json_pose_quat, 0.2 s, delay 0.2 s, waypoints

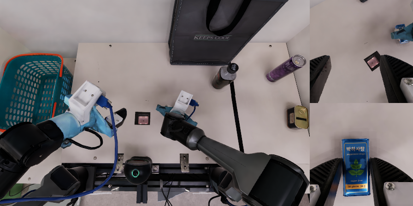R 261 -125 185, 36 -20 -91, -44 -90 2, 40. L 241 112 387, 51 -37 -78, -59 -81 0, 70. Camera 112 -27 863, 27 1 -96, 0 -100 -1
{"right": {"position": [0.261, -0.125, 0.185], "rotation": [0.059, 0.952, -0.220, 0.205], "gripper": 0.040}, "left": {"position": [0.241, 0.112, 0.387], "rotation": [0.105, 0.896, -0.291, 0.319], "gripper": 0.070}}

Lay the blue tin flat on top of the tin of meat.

{"right": {"position": [0.257, -0.189, 0.218], "rotation": [0.071, 0.938, -0.278, 0.196], "gripper": 0.000}, "left": {"position": [0.241, 0.113, 0.386], "rotation": [0.103, 0.896, -0.291, 0.319], "gripper": 0.071}}
